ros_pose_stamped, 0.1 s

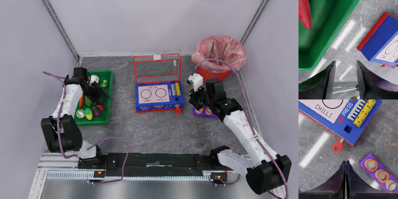R 265 -174 190, 59 48 -64, 63 -78 0, 0. L 303 274 136, 34 -27 -90, 59 -68 43, 35. Camera -159 7 949, 49 3 -87, 1 -100 -3
right_pose: {position: {x: 0.2652, y: -0.1737, z: 0.1896}, orientation: {x: -0.855, y: -0.302, z: -0.398, w: 0.141}}
right_gripper: {position: 0.0000}
left_pose: {position: {x: 0.3029, y: 0.2736, z: 0.1355}, orientation: {x: 0.911, y: 0.349, z: 0.112, w: 0.191}}
left_gripper: {position: 0.0350}

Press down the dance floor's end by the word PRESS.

right_pose: {position: {x: 0.2715, y: -0.1662, z: 0.1961}, orientation: {x: -0.860, y: -0.297, z: -0.392, w: 0.138}}
left_pose: {position: {x: 0.3098, y: 0.2334, z: 0.1536}, orientation: {x: 0.885, y: 0.281, z: 0.161, w: 0.333}}
left_gripper: {position: 0.0345}
